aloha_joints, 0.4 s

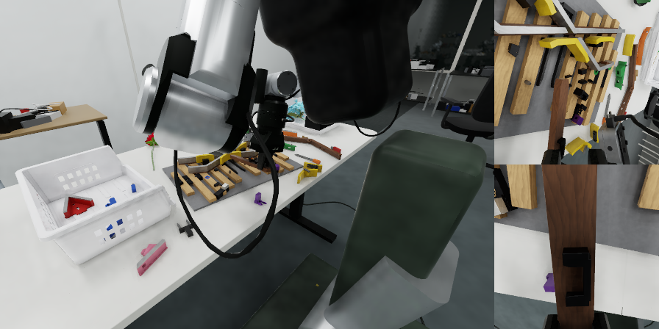R joints -22 -18 53 -111 -22 84 -25, 121 20 95, -7 28 -96, -4 -96 -28, 24. L joints -6 30 -10 -117 64 69 60, 241 96 179, 15 -69 -70, 17 -68 71, 21. Camera -295 509 447, 62 -62 -48, -70 -71 0
[-0.097, 0.522, -0.173, -2.045, 1.112, 1.202, 1.041, 0.23, -0.381, -0.320, 0.931, -1.935, -0.378, 1.472, -0.430, 0.26]

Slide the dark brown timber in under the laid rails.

[-0.066, 0.539, -0.157, -2.057, 1.131, 1.198, 1.063, 0.24, -0.423, -0.243, 1.045, -1.847, -0.271, 1.547, -0.256, 0.13]
